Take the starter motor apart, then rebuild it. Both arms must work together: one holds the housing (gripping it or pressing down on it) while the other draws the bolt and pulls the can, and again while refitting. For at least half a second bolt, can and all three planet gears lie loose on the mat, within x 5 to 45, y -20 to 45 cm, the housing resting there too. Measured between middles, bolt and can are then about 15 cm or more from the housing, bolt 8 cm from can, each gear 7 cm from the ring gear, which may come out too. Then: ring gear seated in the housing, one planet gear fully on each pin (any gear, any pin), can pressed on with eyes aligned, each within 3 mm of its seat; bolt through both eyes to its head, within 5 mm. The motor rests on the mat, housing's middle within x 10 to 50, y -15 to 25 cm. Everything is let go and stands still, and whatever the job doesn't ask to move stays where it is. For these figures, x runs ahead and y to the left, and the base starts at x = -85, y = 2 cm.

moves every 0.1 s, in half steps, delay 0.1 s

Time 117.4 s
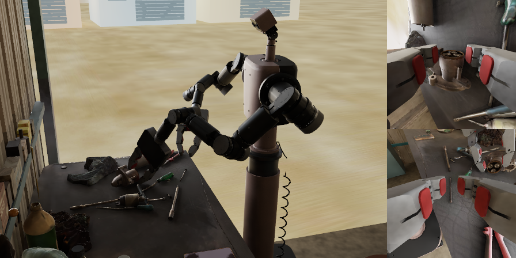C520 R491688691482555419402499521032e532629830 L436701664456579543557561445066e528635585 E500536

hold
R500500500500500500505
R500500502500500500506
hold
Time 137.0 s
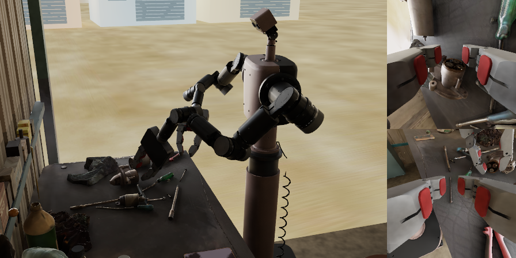C520 R491688691482555419402499521033e532629830 L441701668459579545555561443049e529636586 E500536

hold
hold
R500500500500500500505
R500500500500500500507
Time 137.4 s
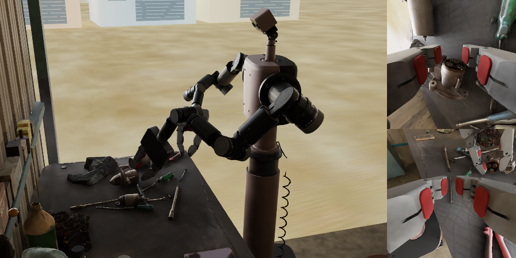C520 R491688691482555419402499521028e532629830 L441701668459579545555561443049e529636586 E500536

hold
hold
hold
hold
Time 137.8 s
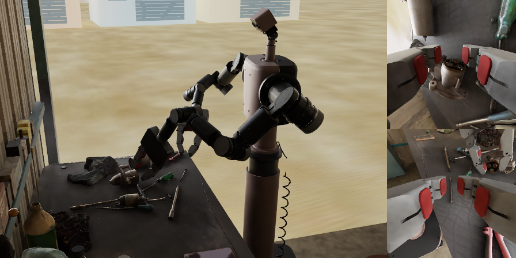C520 R491688691482555419402499521028e532629830 L441701668459579545555561443049e529636586 E500536

hold
R500500500500500500506
R500500500500500500505
hold
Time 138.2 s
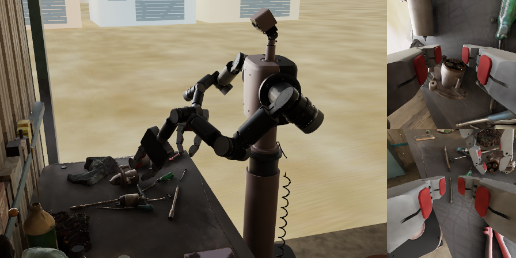C520 R491688691482555419402499521034e532629830 L441701668459579545555561443049e529636586 E500536

hold
hold
hold
R500502500500500500506
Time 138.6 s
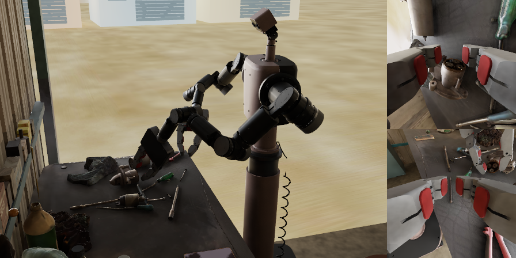C520 R491688691482555419402499521028e532629830 L441701668459579545555561443049e529636586 E500536

R500500500500500500505
hold
hold
hold
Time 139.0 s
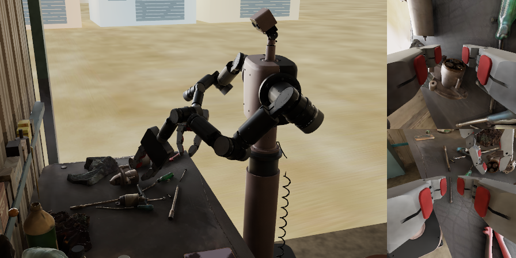C520 R491688691482555419402499521030e532629830 L441701668459579545555561443049e529636586 E500536

hold
R500502500500500500506
R500502500500500500506 L500500500500500500507
L502498500500500500507
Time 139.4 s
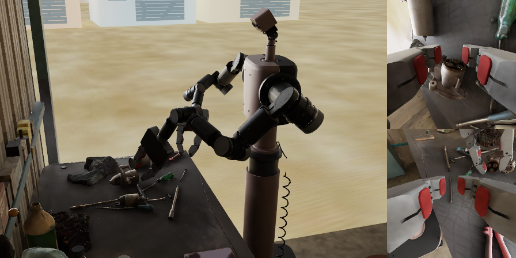C520 R491688691482555419402499521033e532629830 L441701668459579545555561443051e529636586 E500536

L502498500500500500508
L502498498500500500505
L504498498500500500507
R500500500500500500505 L502498500500500500508
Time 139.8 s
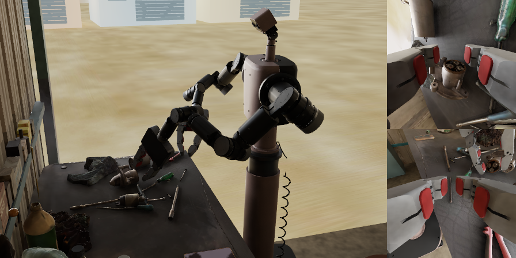C520 R491688691482555419402499521026e532629830 L441700668459579545555561443063e529636586 E500536

R500500500500500500506
Le503506508
Le505506508
hold
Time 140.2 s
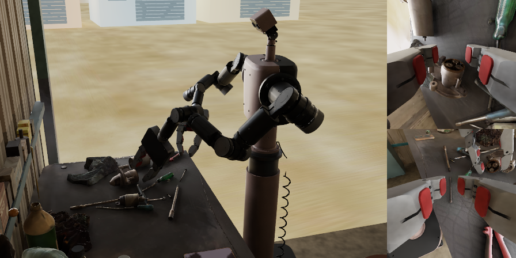C520 R491688691482555419402499521032e532629830 L441700667459579545555561443067e530637587 E500536

hold
R500500500500500500506
R500500500500500500506
hold
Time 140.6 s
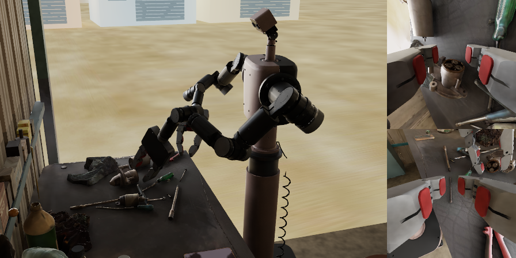C520 R491688691482555419402499521034e532629830 L442700668459579545555561443067e530637587 E500536

hold
hold
hold
R500500500500500500506
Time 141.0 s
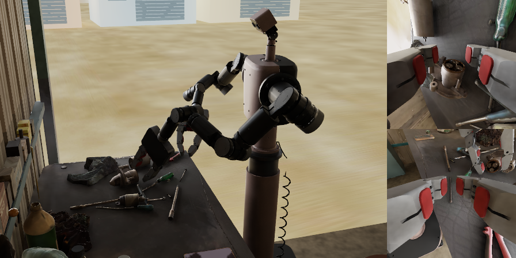C520 R491688691482555419402499521027e532629830 L441700668459579545555561443067e530637587 E500536

R500500500500500500505
hold
hold
hold
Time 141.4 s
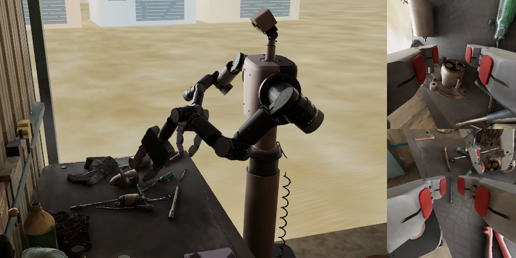C520 R491688691482555419402499521032e532629830 L441700668459579545555561443067e530637587 E500536

hold
R500502500500500500505
R500500500500500500506
hold
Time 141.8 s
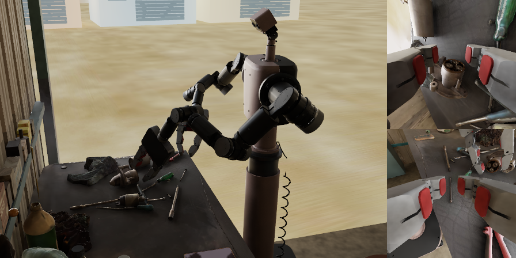C520 R491688691482555419402499521033e532629830 L441700668459579545555561443067e530637587 E500536

hold
hold
hold
hold
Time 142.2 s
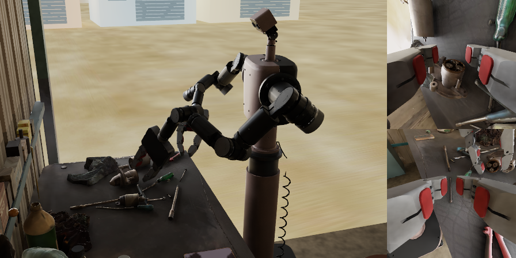C520 R491688691482555419402499521025e532629830 L441700668459579545555561443067e530637587 E500536

R500500500500500500506
R500500500500500500506
hold
hold
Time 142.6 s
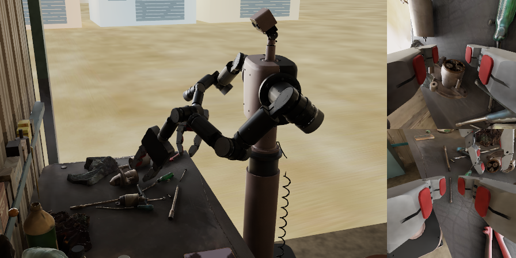C520 R491688691482555419402499521032e532629830 L441700668459579545555561443067e530637587 E500536

hold
hold
R500502500500500500506
R500502500500500500505
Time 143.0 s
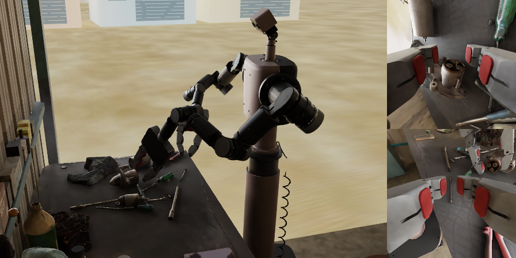C520 R491688691482555419402499521031e532629830 L441700668459579545555561443067e530637587 E500536

hold
hold
hold
hold
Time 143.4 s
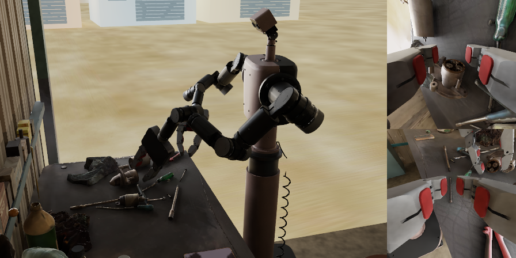C520 R491688691482555419402499521027e532629830 L441700668459579545555561443067e530637587 E500536

R500500500500500500506
R500500500500500500506
hold
hold
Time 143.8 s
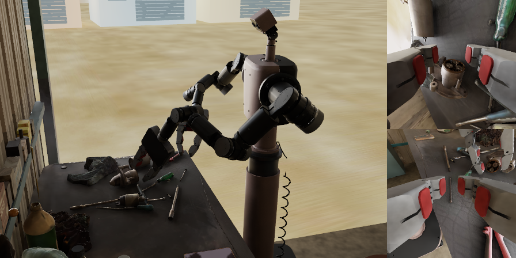C520 R491688691482555419402499521033e532629830 L441700668459579545555561443067e530637587 E500536

hold
hold
R500500500500500500507
hold
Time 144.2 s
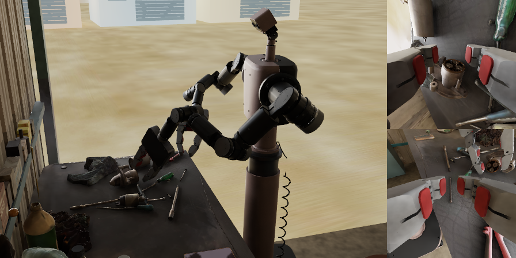C520 R491688691482555419402499521033e532629830 L441700668459579545555561443067e530637587 E500536

hold
hold
hold
hold
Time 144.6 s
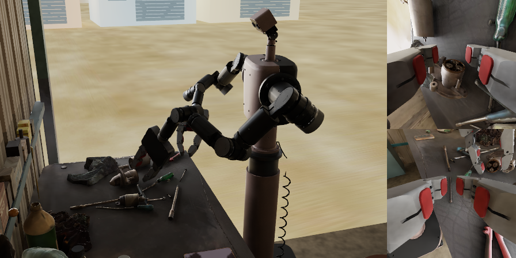C520 R491688691482555419402499521025e532629830 L441700668459579545555561443067e530637587 E500536

R500500500500500500506
hold
hold
hold
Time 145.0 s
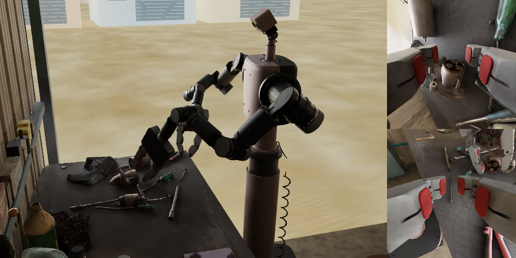C520 R491688691482555419402499521030e532629830 L441700668459579545555561443067e530637587 E500536

hold
R500500500500500500506
R500500500500500500506
hold
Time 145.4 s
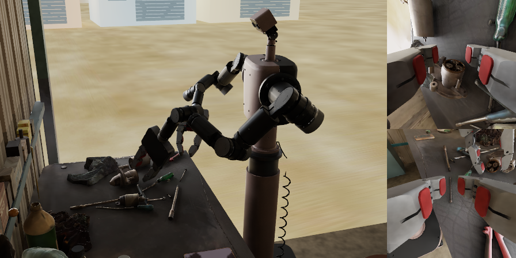C520 R491688691482555419402499521033e532629830 L441700668459579545555561443067e530637587 E500536

hold
hold
hold
R500500500500500500505
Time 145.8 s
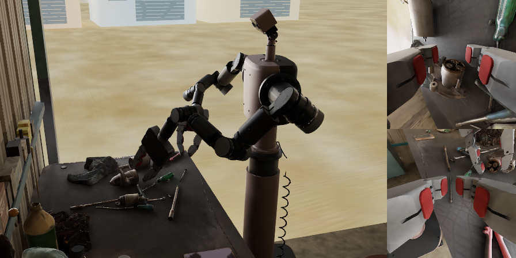C520 R491688691482555419402499521025e532629830 L441700668459579545555561443067e530637587 E500536

R500500500500500500506
hold
hold
hold
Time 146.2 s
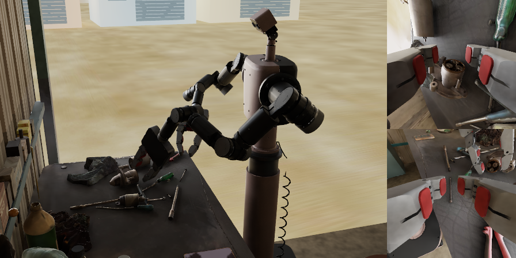C520 R491688691482555419402499521030e532629830 L441700668459579545555561443067e530637587 E500536

hold
hold
R500502500500500500506
hold
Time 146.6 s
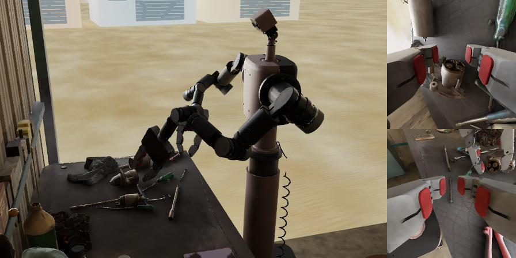C520 R491688691482555419402499521033e532629830 L441700668459579545555561443067e530637587 E500536

hold
hold
hold
R500500500500500500505
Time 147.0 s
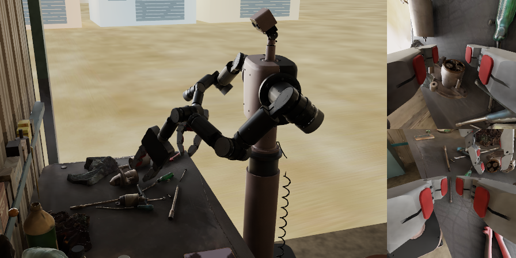C520 R491688691482555419402499521025e532629830 L441700668459579545555561443067e530637587 E500536

R500500500500500500506
hold
hold
hold
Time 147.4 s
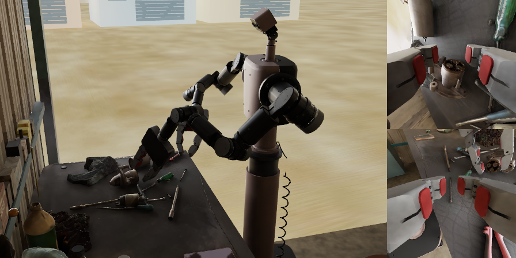C520 R491688691482556419402499521030e532629830 L441700668459579545555561443067e530637587 E500536

hold
R500500500500500500505 L499500494500508500500
R500500500500500500506 L499502490500518500500
L495502486500518500500
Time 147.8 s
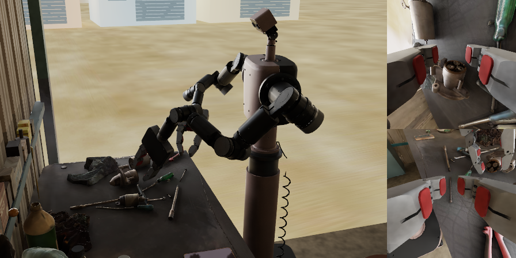C520 R491688691482556419402499521033e532629830 L442700668461579547551561440067e529636586 E500536

L493502485500518502500
L495502488500516502500
L497502490500512500500
R500500500500500500505 L495500494500506498500
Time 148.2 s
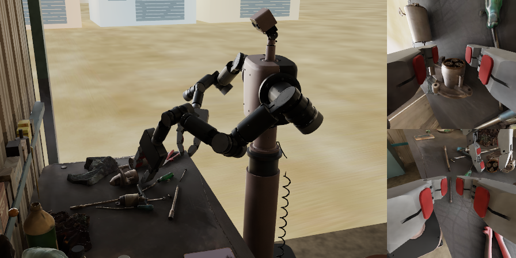C520 R491688691482556419402499521025e532629830 L441701665467579552542561433067e527632583 E500536

R500500500500500500506 L494500496
L495500494
L494500497
hold
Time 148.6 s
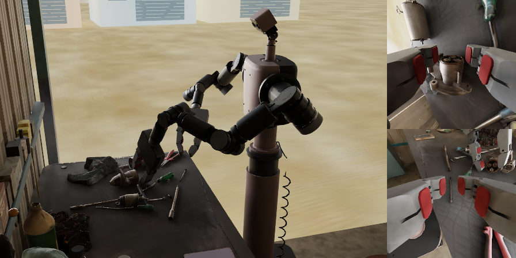C520 R491688691482556419402499521032e532629830 L440701663468579552542561432067e526629583 E500536

hold
hold
R500502500500500500505
R500502500500500500506
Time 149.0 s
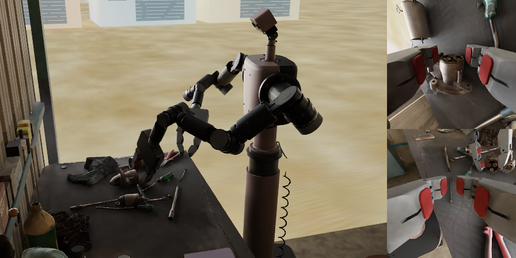C520 R491688691482556419402499521027e532629830 L439701663468579552542561432067e526629583 E500536

hold
hold
hold
hold
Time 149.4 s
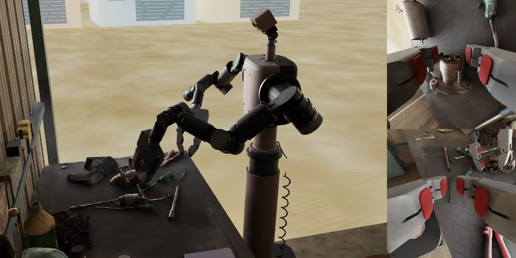C520 R491688691482556419402499521026e532629830 L439701663468579552542561432067e526629583 E500536

R500500500500500500505
R500500500500500500506
hold
hold
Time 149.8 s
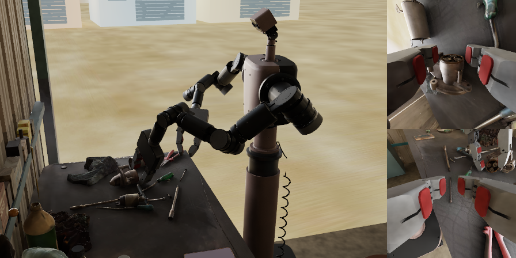C520 R491688691482556419402499521032e532629830 L439701663468579552542561432067e526629583 E500536

hold
hold
R500500500500500500505
R500500500500500500506
